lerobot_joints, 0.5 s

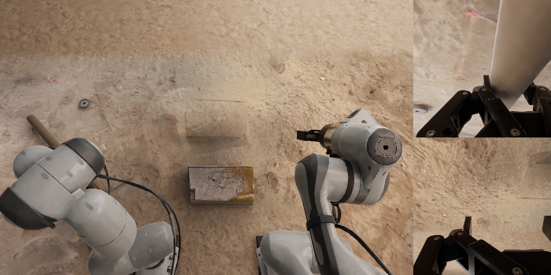R joints -5 -63 -8 -160 -4 126 -6, 349 -315 405, 48 -1 -87, 2 100 0, 87. L joints 22 19 34 -153 33 204 -30, 345 644 83, 35 39 -85, -75 66 0, 43. Camera 0 10 1162, 41 3 -91, 1 -100 -3
{"right_j1.pos": -4.6, "right_j2.pos": -63.0, "right_j3.pos": -7.5, "right_j4.pos": -160.2, "right_j5.pos": -3.6, "right_j6.pos": 125.9, "right_j7.pos": -5.9, "right_grip.pos": 99, "left_j1.pos": 21.8, "left_j2.pos": 19.1, "left_j3.pos": 34.3, "left_j4.pos": -152.6, "left_j5.pos": 33.2, "left_j6.pos": 203.7, "left_j7.pos": -30.4, "left_grip.pos": 50}

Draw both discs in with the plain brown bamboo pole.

{"right_j1.pos": -4.6, "right_j2.pos": -63.0, "right_j3.pos": -7.5, "right_j4.pos": -160.2, "right_j5.pos": -3.6, "right_j6.pos": 125.9, "right_j7.pos": -5.9, "right_grip.pos": 100, "left_j1.pos": 6.7, "left_j2.pos": 7.8, "left_j3.pos": 47.1, "left_j4.pos": -162.1, "left_j5.pos": 20.6, "left_j6.pos": 202.1, "left_j7.pos": -17.2, "left_grip.pos": 3}
